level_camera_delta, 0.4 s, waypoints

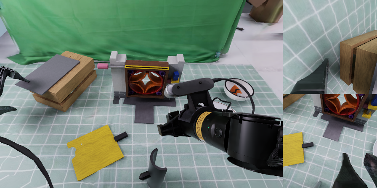R 98 344 248, -21 72 66, 95 -1 31, 31. L -403 426 390, 25 80 55, 36 -60 71, 96. Camera 517, 2 73 69, 100 -3 0

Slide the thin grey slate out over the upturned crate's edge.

R500500500500500500501 L501509490497502500499
